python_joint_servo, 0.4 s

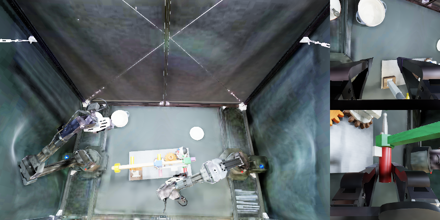R joints 21 42 -19 -17 121 -88, -78 -130 87, 53 -66 -53, 4 -60 80, 19. L joints 42 -43 27 1 83 -58, 136 316 279, 26 -29 -92, 12 -94 33, 43. Camera -232 12 1256, 45 -1 -90, 1 -100 2
right.servo_j([0.374, 0.728, -0.325, -0.289, 2.120, -1.532])
right.gripper.move(0.019)
left.servo_j([0.729, -0.744, 0.474, 0.009, 1.447, -1.020])
left.gripper.move(0.043)

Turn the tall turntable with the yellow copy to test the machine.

right.servo_j([0.375, 0.808, -0.365, -0.271, 2.117, -1.492])
right.gripper.move(0.000)
left.servo_j([0.722, -0.720, 0.485, 0.013, 1.440, -1.025])
left.gripper.move(0.044)
